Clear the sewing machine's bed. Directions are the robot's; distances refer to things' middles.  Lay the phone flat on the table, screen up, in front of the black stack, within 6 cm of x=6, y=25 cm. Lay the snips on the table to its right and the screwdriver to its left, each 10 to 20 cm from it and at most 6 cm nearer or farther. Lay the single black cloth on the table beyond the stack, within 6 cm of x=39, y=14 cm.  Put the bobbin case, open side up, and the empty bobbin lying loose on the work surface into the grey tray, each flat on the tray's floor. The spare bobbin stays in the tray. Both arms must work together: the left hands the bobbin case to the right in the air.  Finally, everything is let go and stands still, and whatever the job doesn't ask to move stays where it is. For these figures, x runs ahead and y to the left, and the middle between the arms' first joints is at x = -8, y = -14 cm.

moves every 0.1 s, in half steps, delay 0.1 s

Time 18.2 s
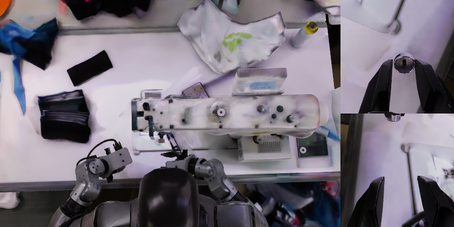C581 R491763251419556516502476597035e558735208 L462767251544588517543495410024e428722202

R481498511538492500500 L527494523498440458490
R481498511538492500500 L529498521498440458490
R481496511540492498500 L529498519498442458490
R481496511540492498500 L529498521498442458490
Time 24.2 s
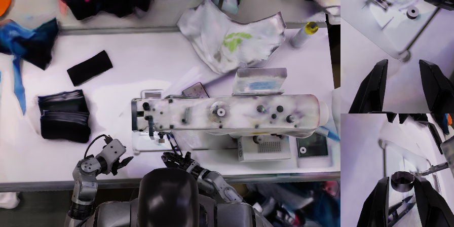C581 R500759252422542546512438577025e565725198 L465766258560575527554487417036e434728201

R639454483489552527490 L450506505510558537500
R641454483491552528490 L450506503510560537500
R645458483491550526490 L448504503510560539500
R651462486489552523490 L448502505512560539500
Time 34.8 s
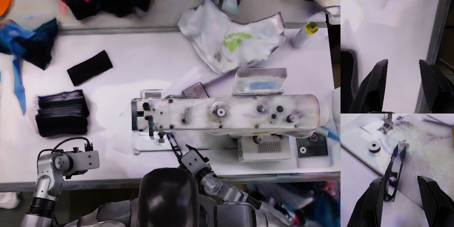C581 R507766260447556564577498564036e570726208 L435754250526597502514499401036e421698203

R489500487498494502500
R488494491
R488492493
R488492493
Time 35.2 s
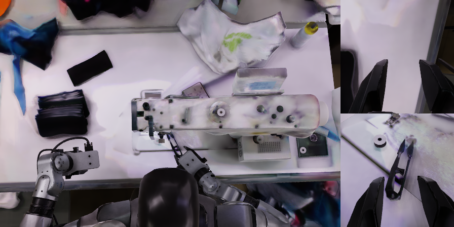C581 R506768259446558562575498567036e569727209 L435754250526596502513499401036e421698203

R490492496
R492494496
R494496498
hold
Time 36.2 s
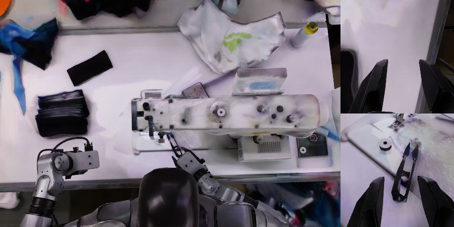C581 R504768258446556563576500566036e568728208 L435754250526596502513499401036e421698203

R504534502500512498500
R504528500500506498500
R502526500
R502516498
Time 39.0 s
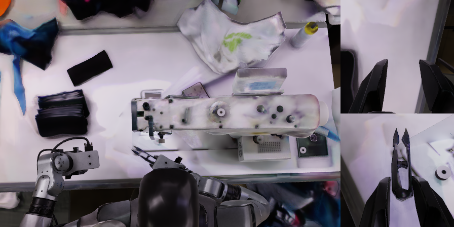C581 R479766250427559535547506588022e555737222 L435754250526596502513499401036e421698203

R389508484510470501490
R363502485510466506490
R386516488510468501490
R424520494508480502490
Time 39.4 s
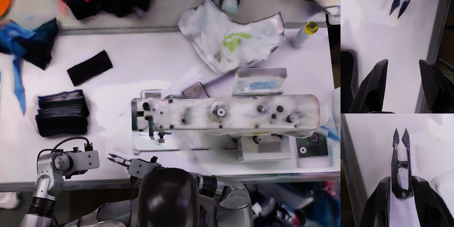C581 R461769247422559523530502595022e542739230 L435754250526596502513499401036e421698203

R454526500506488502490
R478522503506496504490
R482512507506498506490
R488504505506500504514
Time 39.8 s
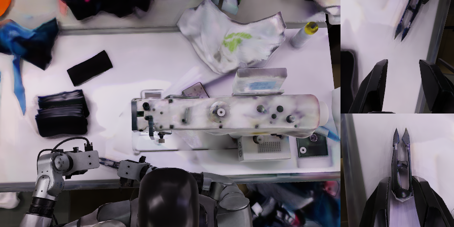C581 R455774247421557520525501597022e536739232 L435754250526596502513499401036e421698203

R492500504504500502512
R494496504504500502507
R496494508
R496496506
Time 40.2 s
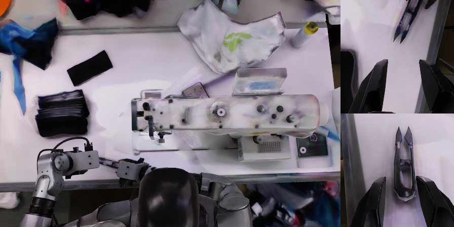C581 R455775246420557519525502597032e536739231 L435754250526596502513499401036e421698203

R498494506
R498494506
R498494504
R498496504
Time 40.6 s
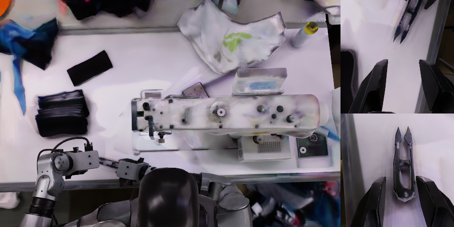C581 R455775246420557520525501597032e536739231 L435754250526596502513499401036e421698203

R498496504
R498496502
R496496502
R498496502
R498496500
R498496500
R498496500
R498496500
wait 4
R504482500
R508464502
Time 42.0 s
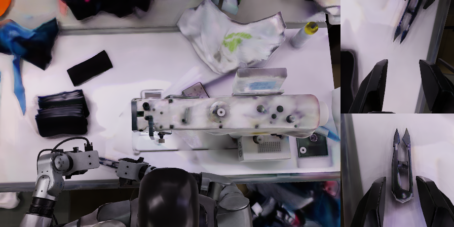C581 R455773247420556521525500597032e536739232 L435754250526596502513499401036e421698203

R526464505500502502500
R540474508500506502500
R573486518502516508500
R599490525503522512500
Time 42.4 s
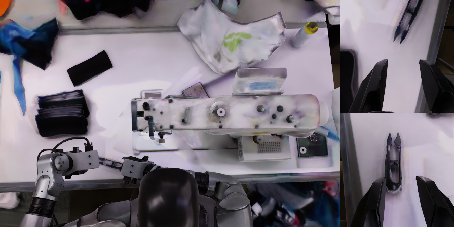C581 R462769249420555524529499596032e544738230 L435754250526596502513499401036e421698203

R616488534507526516500
R616480540511526521500
R604492551511526521500
R581496558513528523500
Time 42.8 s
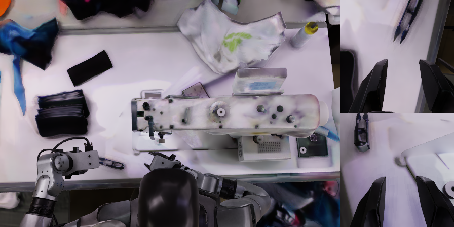C581 R484769255422548539545499590032e560734223 L435754250526596502513499401036e421698203

R561506559511524519500e518490465
R555516553507522512500e505498474
R536512534506512506500
R519506517502506502500
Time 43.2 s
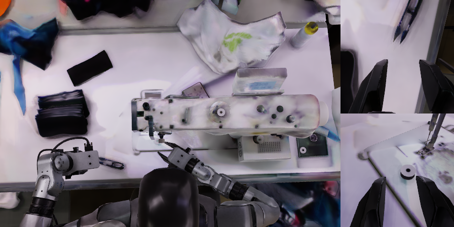C581 R492770263423538551555500583032e564732218 L435754250526596502513499401036e421698203

R508506502
R506508498
R506508498
R506508498
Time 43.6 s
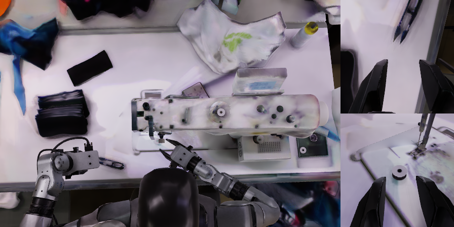C581 R493770264423537552556500583032e564732218 L435754250526596502513499401036e421698203

R504506498
R502504498
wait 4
R490508507
R477516515
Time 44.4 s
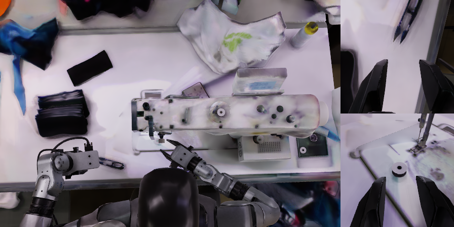C581 R493771264424538552557500583032e564732218 L435754250526596502513499401036e421698203

R475520517
R475516513
R480510509
R477506511
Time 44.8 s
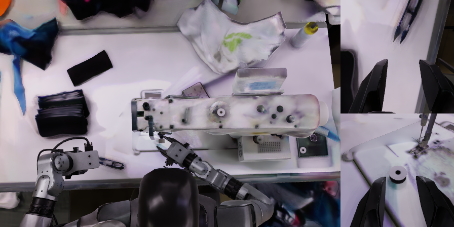C581 R490773267424538553557500582032e560735220 L435754250526596502513499401036e421698203

R484504505
R490502501
R494500500502498500477
R496498500502498500477
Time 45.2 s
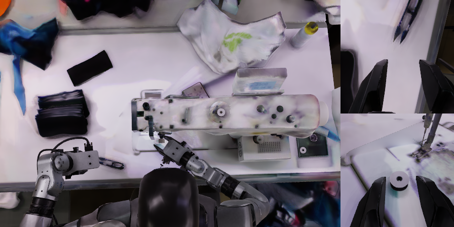C581 R488774268424538553557501582027e558736221 L435754250526596502513499401036e421698203

R496498500502498500488
R494496500502498500491
R496498500502498500491
R496498500502498500491
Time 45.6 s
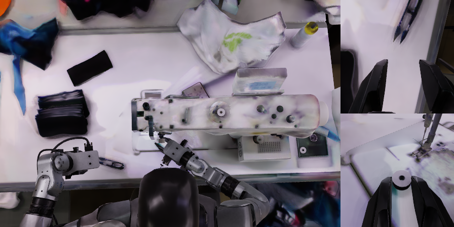C581 R488774268424538553557500582019e558736222 L435754250526596502513499401036e421698203

hold
hold
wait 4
R521492485
R541482472
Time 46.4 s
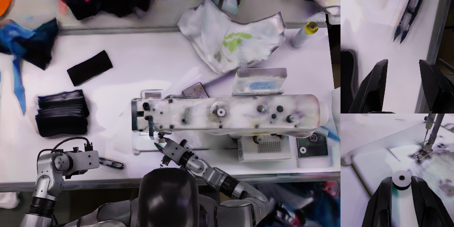C581 R488774268424538552556500583019e560734220 L435754250526596502513499401036e421698203

R568466463502506504490
R580454464503510510490
R600440465505518518490
R614430464509522522490
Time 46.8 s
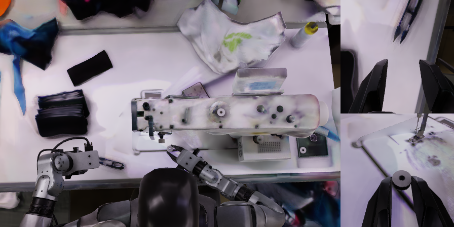C581 R500770260424538554558501581019e568728214 L435754250526596502513499401036e421698203

R624424466511526527490
R628424466511526527490e529420435
R636434469511528521490e517428443
R644442471511528515490
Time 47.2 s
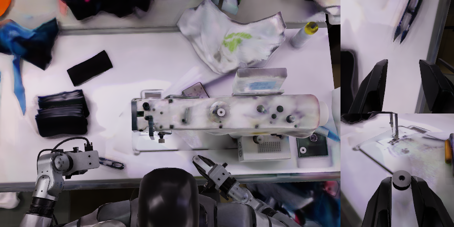C581 R521760252429526565569508572019e576714202 L435754250526596502513499401036e421698203

R651456476508536490490
R659468478503546472490
R659480476500550460490
R663486482500552456490e492448468
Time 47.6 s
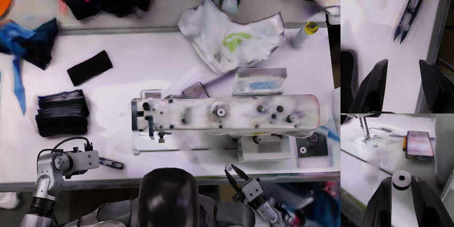C581 R546753245446528579583502556019e578702196 L435754250526596502513499401036e421698203

R665490480498552454490e488460467
R671488481498552452490
R661494488498550454490
R655500494496550456490
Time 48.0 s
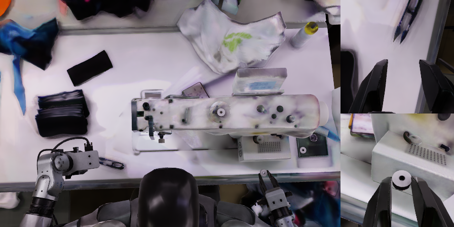C581 R576751242484538591594477526019e577695191 L435754250526596502513499401036e421698203

R636512505491548480490
R624518510486548501490
R623528530485554523490
R630540539482560533490e514512531
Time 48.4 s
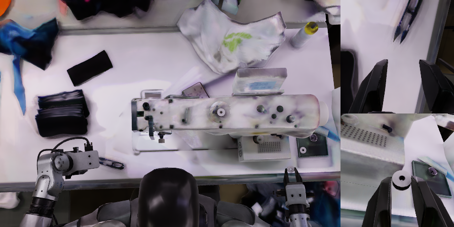C581 R595753247509542590597475502019e578697194 L435754250526596502513499401036e421698203

R632546549482564537490e514522537
R632544549482566537490
R612536536483554529490
R591526521487544523490
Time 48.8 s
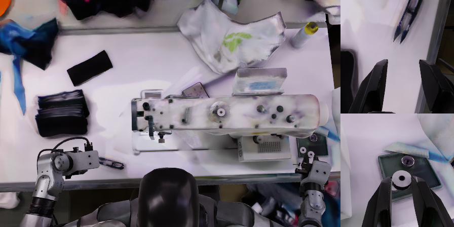C581 R612760258526551582596495473019e580700200 L435754250526596502513499401036e421698203

R560512501490526509490
R538502492492514502490
R525498485494506498490
R522490491498504496490
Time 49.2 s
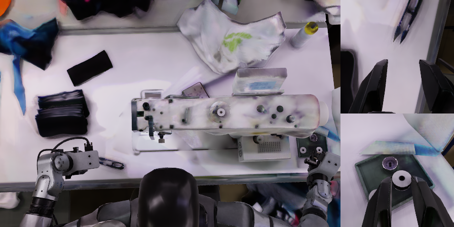C581 R619764260531558575592502461019e581703205 L435754250526596502513499401036e421698203

R522488495498504494490
R520488495498504494490
R516490497
R512492499
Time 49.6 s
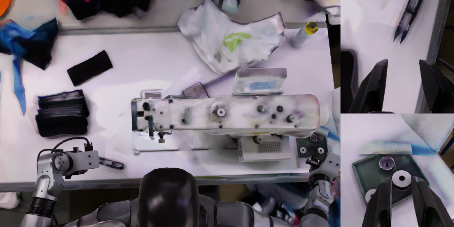C581 R620764260532558575592501460019e581703205 L435754250526596502513499401036e421698203

R506494500
R504498500
hold
hold
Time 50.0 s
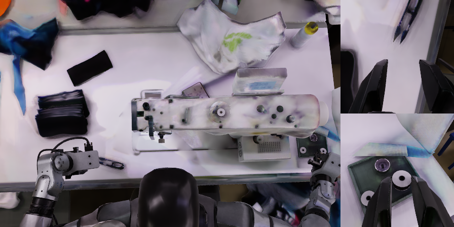C581 R621763260533558574591500459019e581702205 L435754250526596502513499401036e421698203

hold
hold
R504516506
R509530514
R510536508
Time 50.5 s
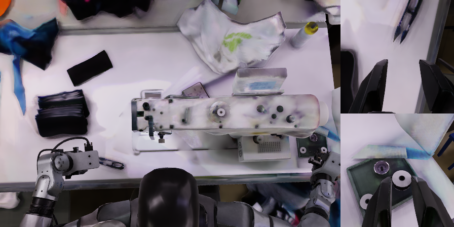C581 R622764261534557575591500459019e581704206 L435754250526596502513499401036e421698203

R506538494494500500490
R504530492
R500530496
R500528496
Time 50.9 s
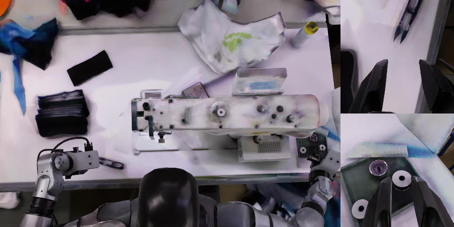C581 R623769263534557575591500458019e580711209 L435754250526596502513499401036e421698203

R500526498
R500518496
R498510496
R496506496498498500514
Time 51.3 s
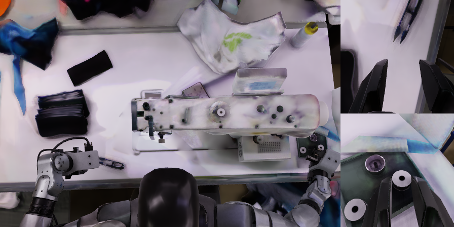C581 R624772262535557574591500458019e579714210 L435754250526596502513499401036e421698203

R494504500498498502507
R496504500
R496504500
R498500500
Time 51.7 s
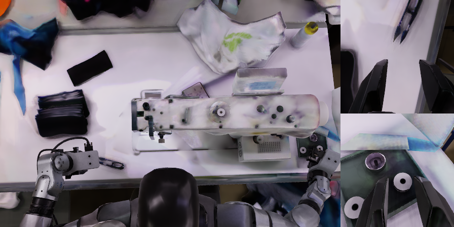C581 R623772262534558574591500458026e579714210 L435754250526596502513499401036e421698203

hold
hold
hold
hold
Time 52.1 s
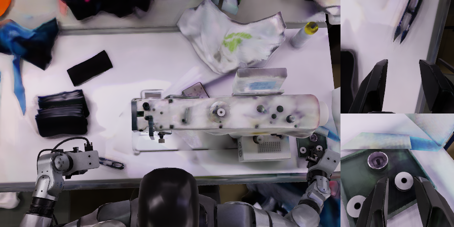C581 R623772262533558574591501459026e579712209 L435754250526596502513499401036e421698203

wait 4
R498474496500496500500
R497448490500494500500
R469430486506488498500
R445424487514484499500
R407418481520476497500
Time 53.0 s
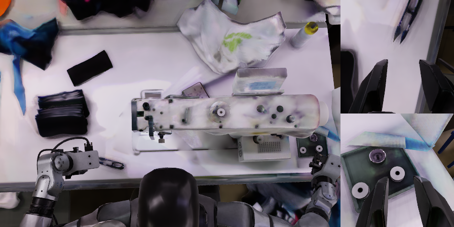C581 R621765256530561573593497465026e581703205 L435754250526596502513499401036e421698203

R389408480524472495500
R369414483526470495500
R356420495526468495500e478442459
R347438510526476497500e478468459
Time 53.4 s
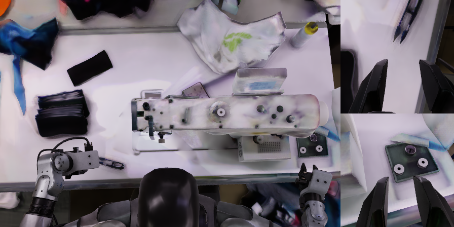C581 R602753248520556581598495480026e579688198 L435754250526596502513499401036e421698203

R341452524526480499500
R336470530522484501500
R335484520516488503500
R337502522514488505500
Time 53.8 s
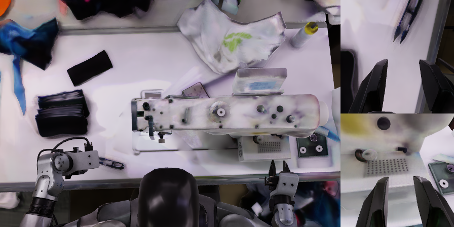C581 R576746252511544589599496490026e576687192 L435754250526596502513499401036e421698203

R340510526512488503500e468598452
R354540537508488502495e461632470
R366564545502490502495
R383586556500488502500
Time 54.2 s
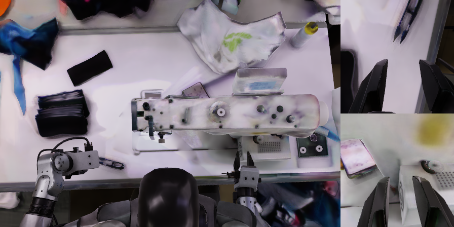C581 R548750261504533594600498496022e570708188 L435754250526596502513499401036e421698203

R397602553496490502500
R420590542496490502500
R436570529496492502500
R461536512498494502500
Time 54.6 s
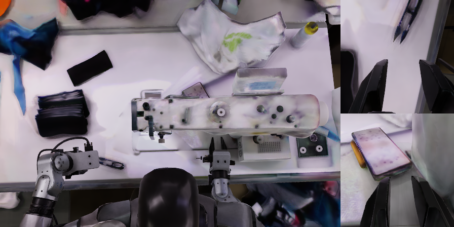C581 R535765271501534594600498500022e562727194 L435754250526596502513499401036e421698203

R476512503
R482496499
R482490501504498506500
R484490501504498506500
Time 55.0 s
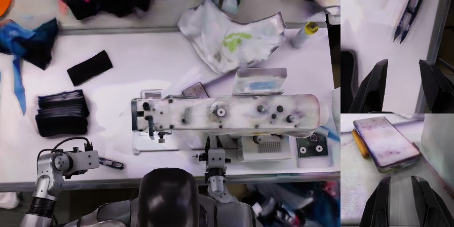C581 R534768271500536593600497501022e561729196 L435754250526596502513499401036e421698203

R484488503504498506500
R488490501
R492492502
R494496502
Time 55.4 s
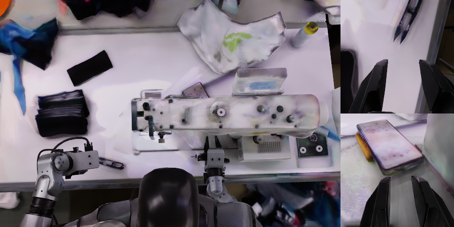C581 R532767271499535594600499502022e560729196 L435754250526596502513499401036e421698203

hold
hold
hold
hold
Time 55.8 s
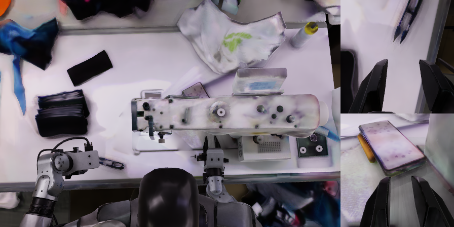C581 R532767271498535594600499502022e560730197 L435754250526596502513499401036e421698203

hold
R501502518500496500479
R500504534500490500479
R504510542498488500492
R508516538496490498500
